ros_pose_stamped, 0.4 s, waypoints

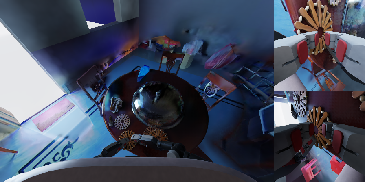R 316 20 29, 30 68 -67, -29 -60 -74, 33. L 292 86 24, 51 -54 -67, 43 -51 74, 31. Base. Camera 79 -1 950, 66 0 -75, 0 -100 1
right_pose: {position: {x: 0.3162, y: 0.0201, z: 0.0287}, orientation: {x: -0.892, y: 0.196, z: -0.077, w: 0.401}}
right_gripper: {position: 0.0329}
left_pose: {position: {x: 0.2922, y: 0.0863, z: 0.0244}, orientation: {x: 0.855, y: 0.322, z: 0.157, w: 0.374}}
left_gripper: {position: 0.0305}
base: {forward: 0.0000, left: 0.0000, turn_left: 0.000}

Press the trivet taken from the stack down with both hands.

right_pose: {position: {x: 0.3148, y: 0.0174, z: 0.0245}, orientation: {x: -0.893, y: 0.195, z: -0.076, w: 0.397}}
right_gripper: {position: 0.0337}
left_pose: {position: {x: 0.2921, y: 0.0864, z: 0.0241}, orientation: {x: 0.855, y: 0.322, z: 0.156, w: 0.374}}
left_gripper: {position: 0.0330}
